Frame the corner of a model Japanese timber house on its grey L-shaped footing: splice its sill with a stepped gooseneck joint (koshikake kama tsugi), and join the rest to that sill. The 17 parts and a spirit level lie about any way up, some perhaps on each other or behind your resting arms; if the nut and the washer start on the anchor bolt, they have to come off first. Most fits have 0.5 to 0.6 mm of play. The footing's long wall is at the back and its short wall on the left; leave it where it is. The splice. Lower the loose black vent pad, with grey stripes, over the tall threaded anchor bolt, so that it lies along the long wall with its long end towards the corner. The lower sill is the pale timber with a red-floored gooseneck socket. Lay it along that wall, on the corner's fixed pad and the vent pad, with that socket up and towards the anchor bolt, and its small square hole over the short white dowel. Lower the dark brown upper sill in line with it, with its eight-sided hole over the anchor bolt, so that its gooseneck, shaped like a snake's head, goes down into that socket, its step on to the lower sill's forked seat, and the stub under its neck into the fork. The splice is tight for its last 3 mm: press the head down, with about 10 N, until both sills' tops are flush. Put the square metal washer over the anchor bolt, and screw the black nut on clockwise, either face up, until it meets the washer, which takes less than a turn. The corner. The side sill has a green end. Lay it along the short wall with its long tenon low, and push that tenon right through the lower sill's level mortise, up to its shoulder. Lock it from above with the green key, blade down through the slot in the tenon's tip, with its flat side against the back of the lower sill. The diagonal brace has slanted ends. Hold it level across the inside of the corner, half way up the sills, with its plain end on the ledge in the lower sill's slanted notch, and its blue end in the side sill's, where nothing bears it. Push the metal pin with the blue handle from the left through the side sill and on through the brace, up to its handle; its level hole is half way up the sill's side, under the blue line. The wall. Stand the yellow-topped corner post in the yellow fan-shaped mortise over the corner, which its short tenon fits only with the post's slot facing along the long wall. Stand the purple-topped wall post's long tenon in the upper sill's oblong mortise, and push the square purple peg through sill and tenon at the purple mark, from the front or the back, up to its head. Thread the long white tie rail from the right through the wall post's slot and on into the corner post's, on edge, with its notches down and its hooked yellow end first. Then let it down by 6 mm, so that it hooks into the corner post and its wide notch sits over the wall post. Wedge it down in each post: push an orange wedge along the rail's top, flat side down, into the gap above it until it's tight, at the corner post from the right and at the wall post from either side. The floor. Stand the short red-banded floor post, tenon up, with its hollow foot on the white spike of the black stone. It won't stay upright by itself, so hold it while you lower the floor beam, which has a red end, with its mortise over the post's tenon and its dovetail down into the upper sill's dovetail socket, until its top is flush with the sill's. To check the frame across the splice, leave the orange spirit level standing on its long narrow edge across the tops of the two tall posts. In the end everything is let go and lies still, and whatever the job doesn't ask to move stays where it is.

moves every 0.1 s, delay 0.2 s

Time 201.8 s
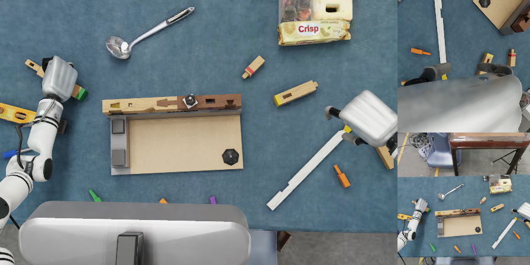C581 R579730292472596498434482573044e599644230 L402777335457586526549498587031e405690243

hold
hold
hold
L500493499
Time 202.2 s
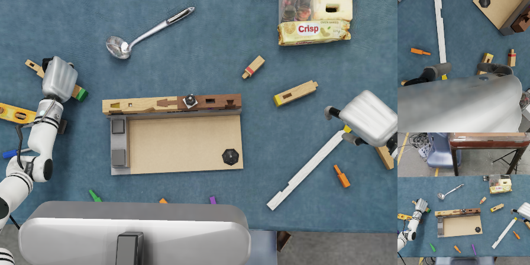C581 R579730292472596498434482573044e599644230 L402777335457586526549498587031e405690243

L500485499
L499469502
L497455505
L497443507
L500437506
